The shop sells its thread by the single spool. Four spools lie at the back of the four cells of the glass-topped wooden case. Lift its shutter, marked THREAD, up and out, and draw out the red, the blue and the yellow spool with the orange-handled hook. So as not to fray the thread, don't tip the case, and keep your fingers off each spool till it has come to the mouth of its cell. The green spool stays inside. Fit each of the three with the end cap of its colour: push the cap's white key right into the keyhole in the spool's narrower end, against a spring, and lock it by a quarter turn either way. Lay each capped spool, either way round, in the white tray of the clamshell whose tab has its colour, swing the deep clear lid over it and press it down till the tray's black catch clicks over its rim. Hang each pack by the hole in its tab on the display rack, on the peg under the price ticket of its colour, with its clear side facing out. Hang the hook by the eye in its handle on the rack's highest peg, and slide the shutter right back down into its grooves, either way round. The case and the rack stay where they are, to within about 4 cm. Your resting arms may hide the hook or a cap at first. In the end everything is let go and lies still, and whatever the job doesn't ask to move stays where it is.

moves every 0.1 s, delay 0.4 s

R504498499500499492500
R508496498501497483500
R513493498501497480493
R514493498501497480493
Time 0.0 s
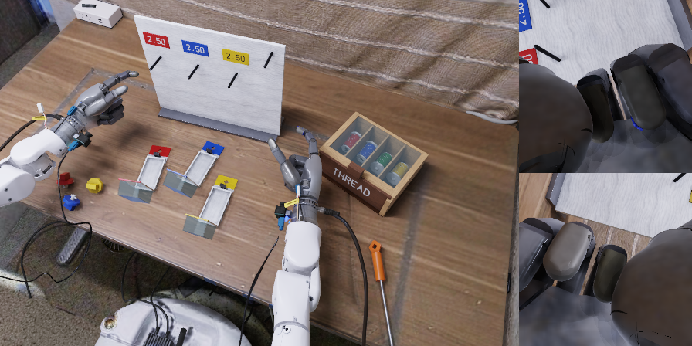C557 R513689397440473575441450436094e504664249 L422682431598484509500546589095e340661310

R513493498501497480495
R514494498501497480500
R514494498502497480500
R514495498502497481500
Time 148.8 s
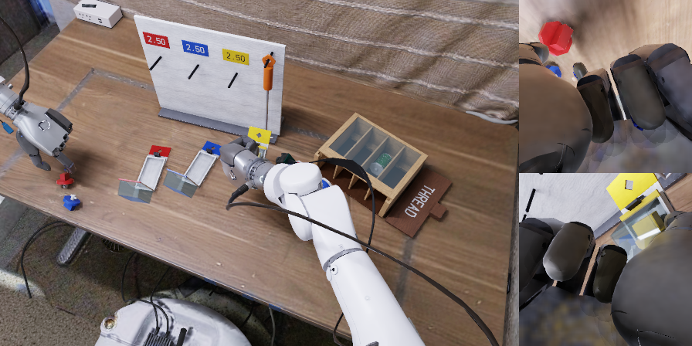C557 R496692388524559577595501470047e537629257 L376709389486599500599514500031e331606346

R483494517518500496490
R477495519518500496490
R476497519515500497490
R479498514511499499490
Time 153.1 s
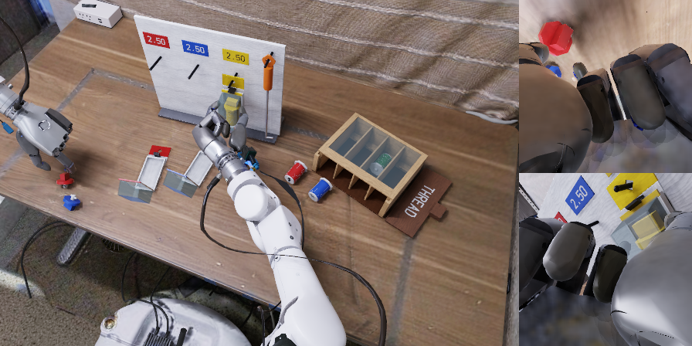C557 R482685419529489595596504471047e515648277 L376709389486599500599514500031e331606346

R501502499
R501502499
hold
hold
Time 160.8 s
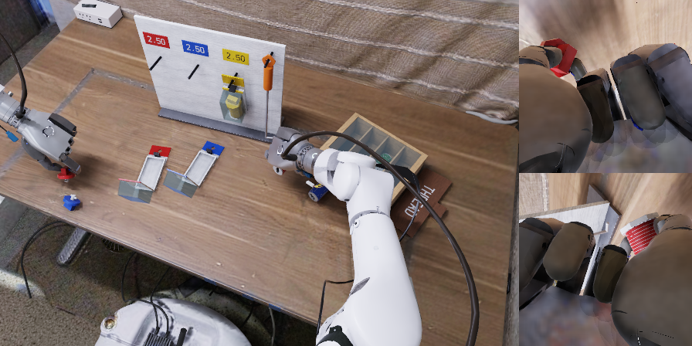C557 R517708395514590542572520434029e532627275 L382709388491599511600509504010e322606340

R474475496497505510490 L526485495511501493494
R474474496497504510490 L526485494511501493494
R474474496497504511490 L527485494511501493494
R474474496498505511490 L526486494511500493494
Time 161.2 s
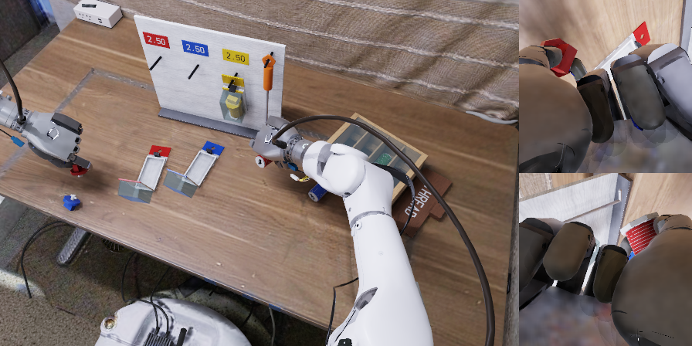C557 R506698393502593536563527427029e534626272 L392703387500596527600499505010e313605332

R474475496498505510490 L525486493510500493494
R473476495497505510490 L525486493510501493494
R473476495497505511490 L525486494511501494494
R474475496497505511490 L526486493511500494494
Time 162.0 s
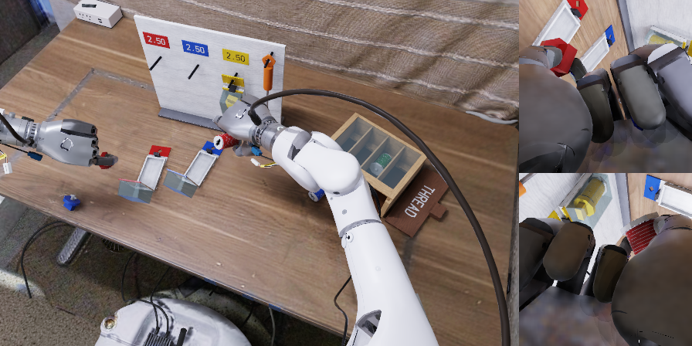C557 R484679389476593528541536416029e536626265 L412692385515581557598481501010e306605322

R473476495497505511490 L526488492510500493494
R484484497499502506490 L530485492512500492494
R495494499 L533485491513501492494
R500498501 L525489491509501494494
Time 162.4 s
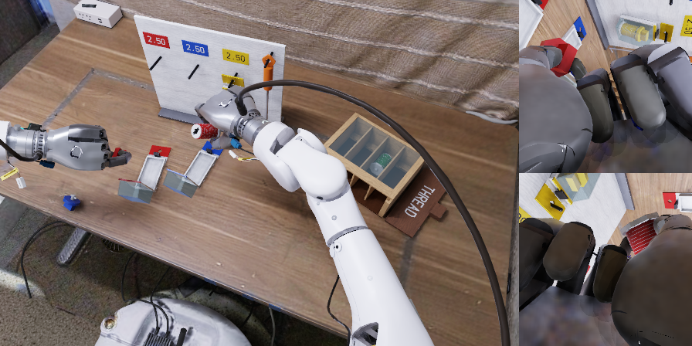C557 R473669387464590526528537411029e537627262 L421687384522569569596472497010e305607321

R500498501 L524489492509501494494
R500498501 L529485494512500492494
R500497502 L524489494509501494494
R500498501 L522493495508501495494
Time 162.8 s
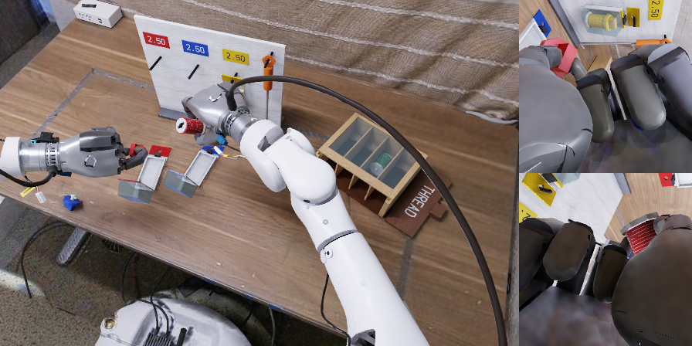C557 R467665385458587525523537410029e537628261 L432681382528553580593464492010e308612323

R500498501 L523489498510500494494
L524489496509500494494e514522505
L513494499505500496494e508515501
L510495500505500497494
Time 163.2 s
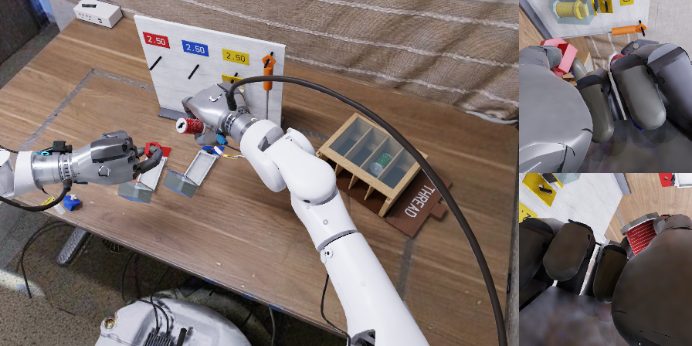C557 R467665385458587525523537410029e537628261 L442676380532538587589458485010e311618326

L511493501506500497494
L512493499505500497494
L510494500504500497494
L508495500504500498494
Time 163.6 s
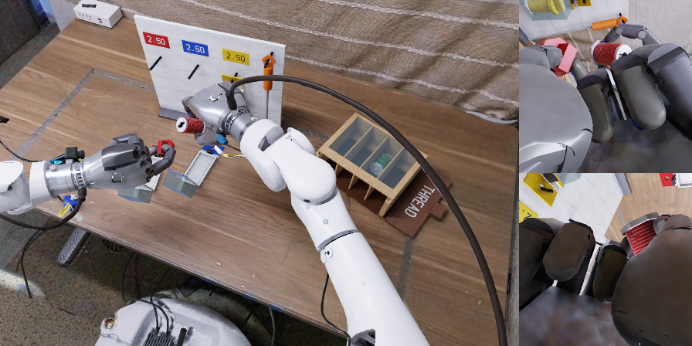C557 R467665386458587525523537410029e537628261 L449673378534526590587454480010e316624328

L507496501504500498494
L507495501503500498494
L508495501503500498494
L507495501503500498494
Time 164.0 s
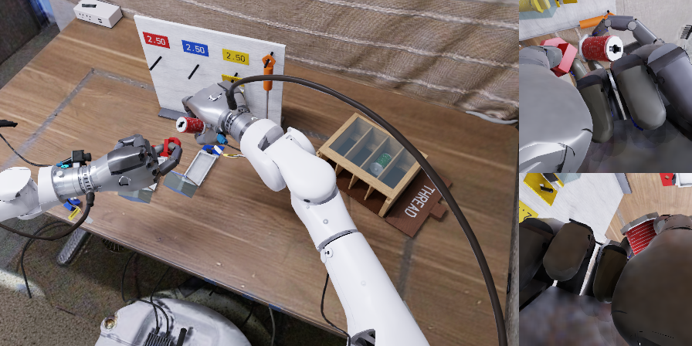C557 R467665386458587525523537410029e537628261 L453671378535519592585452477010e319628329

L504497502
L501499502
L501498502
L501498502
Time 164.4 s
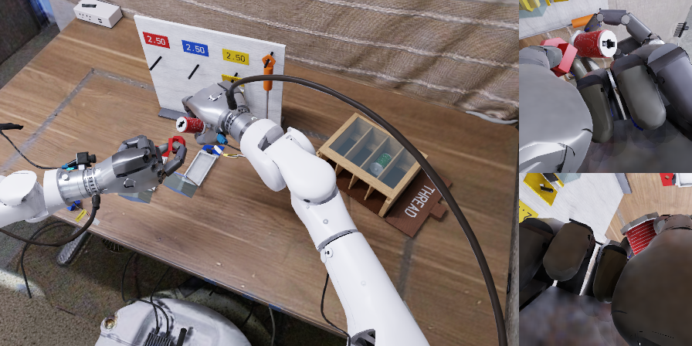C557 R467665386458587525523537410029e537628261 L456670377535514592584451476010e321630329

L501498502
L500498502
L500498501
hold
hold
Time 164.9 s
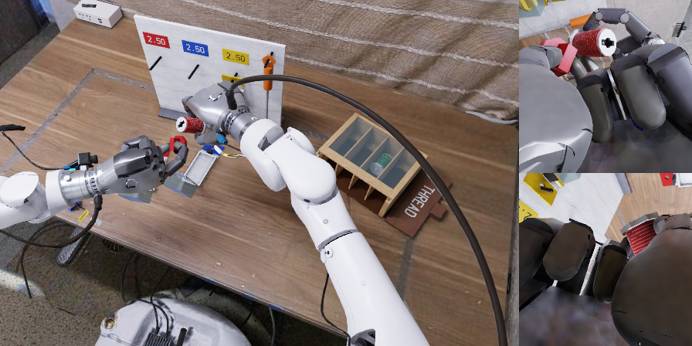C557 R467665386458587525523537410029e537628261 L456670377535514593584451475010e321630330

R503506502497497498490 L498493499504504502494
R506511504494494496490 L495488497507507504494
R507512506493493495490 L493486497508508505494
R506510507494492495490 L494486497507509505494
R505509507494492495490 L495487498507508505494
R505508507493493495490 L496487499508508505494
R502507505492491494490 L499488499510511506494
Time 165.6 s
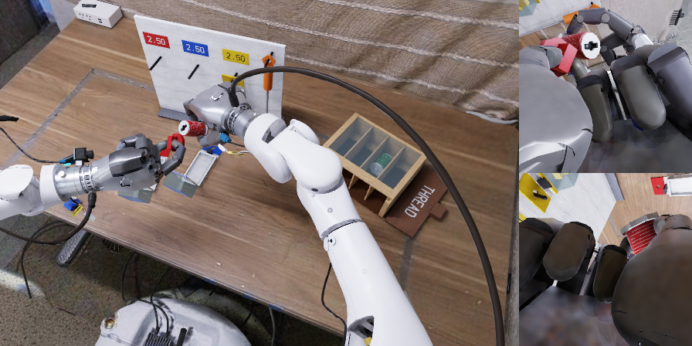C557 R468668386460590517530531410029e536627266 L455667377541509591583456467010e319627329

R499505503492489493490 L501489502511511507494
R498501503495493496490 L500492505507506504494
R496499503495493496490 L502494506507506504494
R496503498492491494490 L504497505508510506494
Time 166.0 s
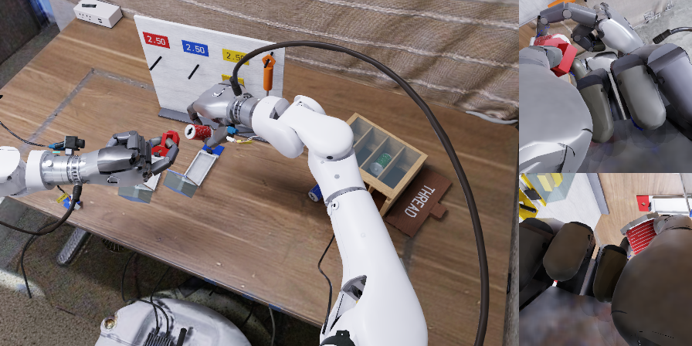C557 R470673387466594504542519411029e532624277 L454663375553503585581467451010e315621329

R495501500494493495490 L503496507507508505494
R496496502498497498490 L503497507504502502494
R497496499 L504502504
R499500498 L502503501
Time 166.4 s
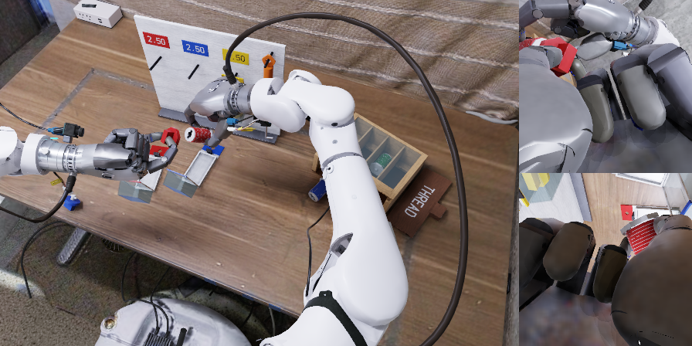C557 R470674387473596490554507416029e528620287 L454660375564499577575479438010e315618330

R500502498 L500502500
R502502499
R502502499
R502502499
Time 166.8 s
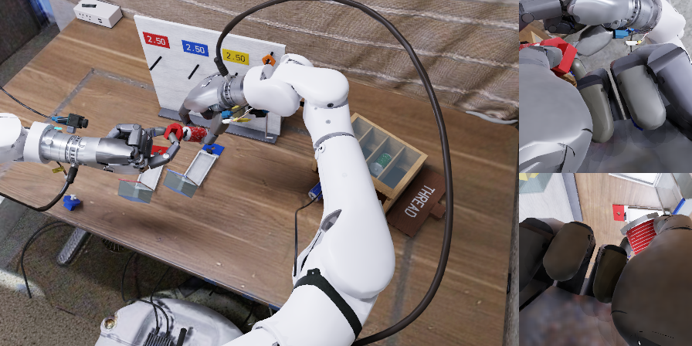C557 R468673387476596486557502418029e525617293 L456660377567497574573485433010e317617332

R502502499
R501502499
hold
hold
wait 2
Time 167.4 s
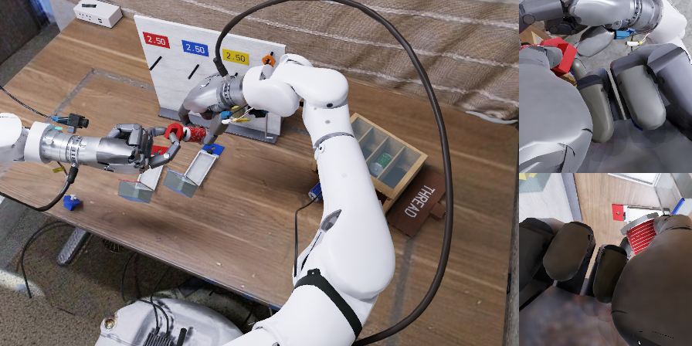C557 R468673387476596486557502418029e525617293 L456660377567497574573485434010e317617332

R500499499500499499490 L501502500499501499494
R500498498500499498490 L501503500499502498494
R498496498 L502504502
R497495498 L503505503
R496495498 L504504503
R496495498 L503504504
R497496499 L502503503
R499498499 L501501502
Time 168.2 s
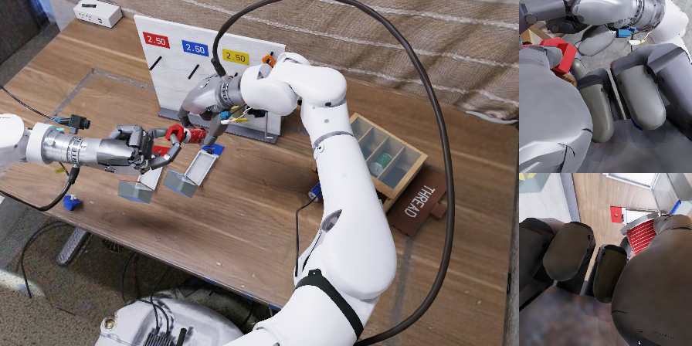C557 R468673386478597486558501419029e525617293 L456661377568496573572484432010e318618333

R498498500 L500501502
R498498500 L500501502
R498498500 L500501502
R497498500
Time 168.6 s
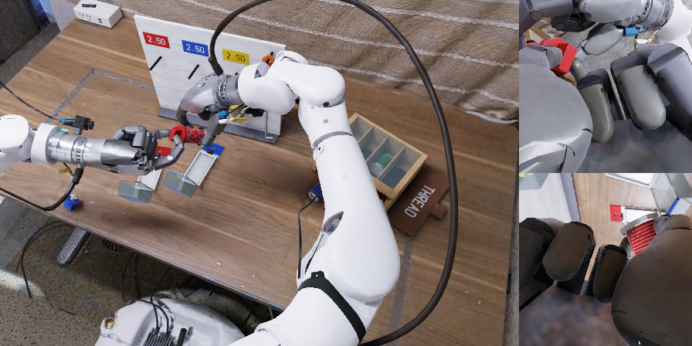C557 R467672385479597486558500418029e526617292 L457662378568496573572483432010e319619334

R498499500
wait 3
R499499500503502501490 L499500501497498499494
R499500500505505503490 L500500501495495497494
R501501498505506504490 L500500498494494496494
R501503496505505504490 L500502496494494496494
R501503496508508506490 L500502497491492495494
R501503496510511507490 L500501497488490493494
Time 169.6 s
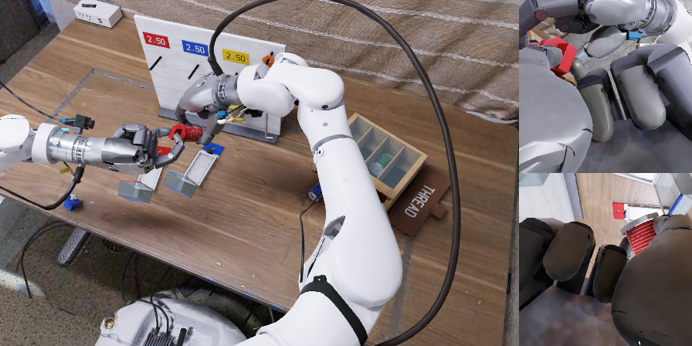C557 R466671386477597489556504417029e527618290 L457662379566497575573481435010e319619333

R501505494511512507490 L501502495488489492494
R501506493511512508490 L501504494488489492494
R501506492510512508490 L501504494487489493494
R501507493510512508490 L501504495487489493494
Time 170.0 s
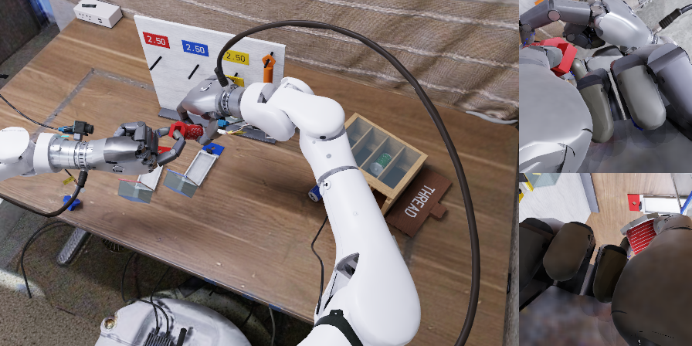C557 R466670386469595503546517413029e532623279 L457661380557500582578469446010e319621332

R501506494510511507490 L501503496488489492494
R500507493510511507490 L501504495487489492494
R500507494510512508490 L500504496487488493494
R499507494510512508490 L500503497487488493494
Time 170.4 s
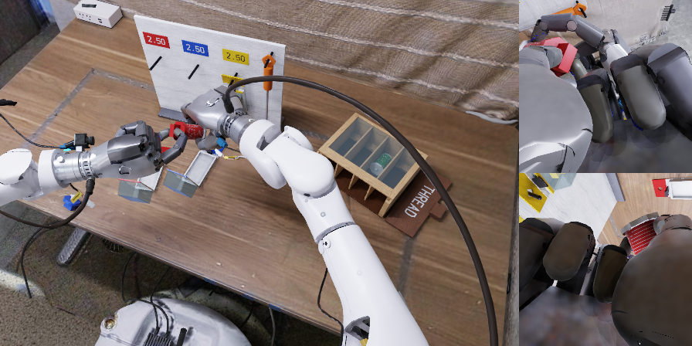C557 R466670386460588525527537411028e536629263 L458661379543509590581452466010e320626331

R501507496505507504490 L499502496492494495494
R502508498 L497500496497498499494
R502503501 L497497498
R504502501 L499497499
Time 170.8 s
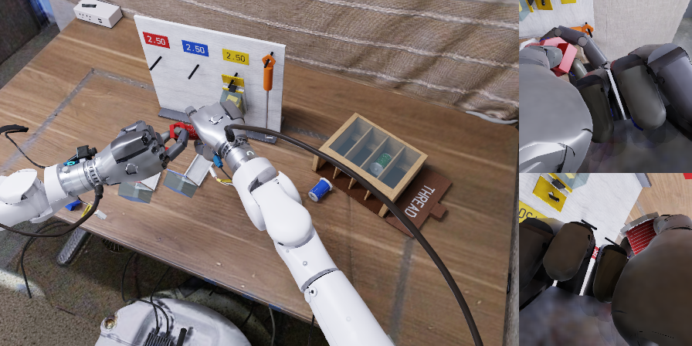C557 R467671386457578545507553416028e535634252 L458661379529520594578439489010e323631330

R505502501 L500497500
R505502501 L500497500
R505502501 L500497499
R505502501 L500497499
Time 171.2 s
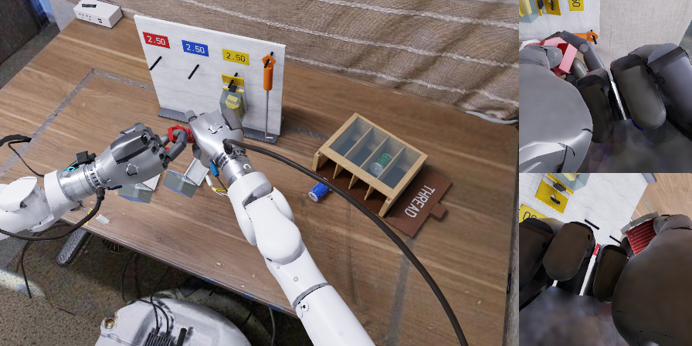C557 R466672385456575549503555417028e534637250 L457662378525524594577437495010e323633329

R505502501 L500497500
R505502501 L500498500
R505502501 L500498500
R504502501
R504502501
R504502501
R504502501
R504502501
R504502501
R504502501
R504502501
R504502501 L501499500500500499515
R504502501 L501499500500500499515
R504502501 L500499500500500500509
R495499498 L501503499
R494498499
R495498499
R496498500
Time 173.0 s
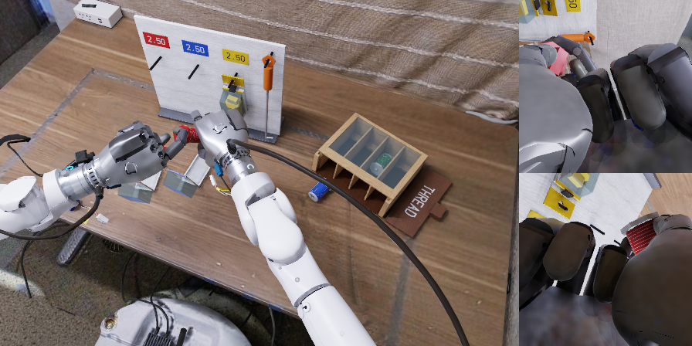C557 R469673386458576549502555417028e534636249 L457661378525524594577436495018e323633329

R498499500 L495498487
L491494473
R492503503501494494490 L481499475495501502505
R485506507502489488490 L472506486490501505505
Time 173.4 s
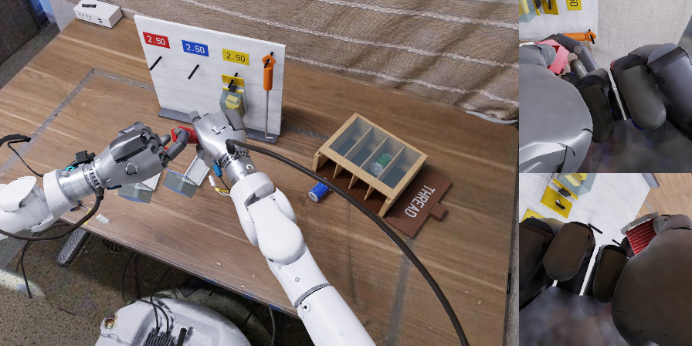C557 R468673385457576549503555417028e534636250 L457661378526524594577436495019e323633329

R484505510502488488490 L465508500488500507510
R486503511502490489490 L466506505488500507508
R490503509502492491490 L471504508491500506500
R489504508502492491490 L472503508491500506508
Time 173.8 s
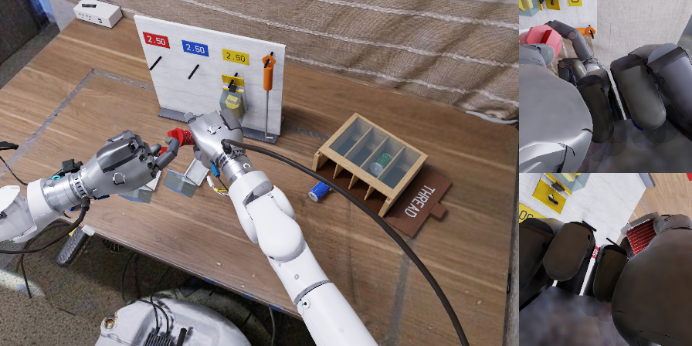C557 R465674385459578547511556418028e534636252 L452660371525529592579438498022e317629326

R488507509502491489490 L469505509489500507508
R488506508501491491490 L474504510492498506500
R494501506500496496490 L488499507498498503500
R500498504 L498497501
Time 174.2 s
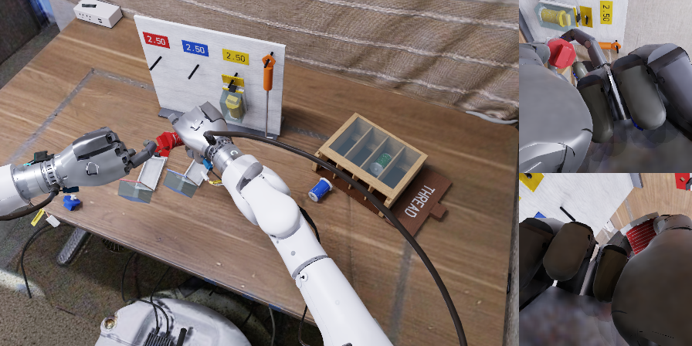C557 R459677388465583544531555422028e532636260 L439665372522547586584446508031e307617320

R501499502 L498497499499502500500
R495505504501496495490 L486499503494501503508e491500474
R495505504501496495490 L483502504494502503508e490501471
R491505505501494494490 L470505505490502506500e488492462
